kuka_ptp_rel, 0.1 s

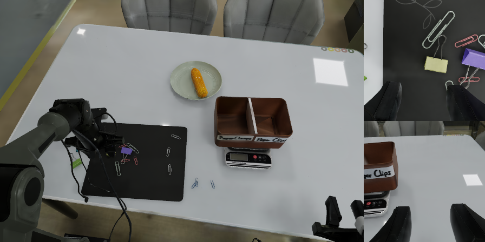R joints -1 14 -8 -9 17 10, 191 -289 177, 95 0 -32, 1 -100 3, 36. L joints 5 93 -52 -5 54 0, 266 324 55, 0 -2 -100, 17 -99 2, 41. Camera 4 35 733, 52 9 -85, 18 -98 0

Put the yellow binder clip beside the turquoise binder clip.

R: GRIP(35.9)
L: PTP_REL {A1 -0.06, A2 0.76, A3 0.55, A4 -0.08, A5 -1.24, A6 0.04}
L: GRIP(41.9)
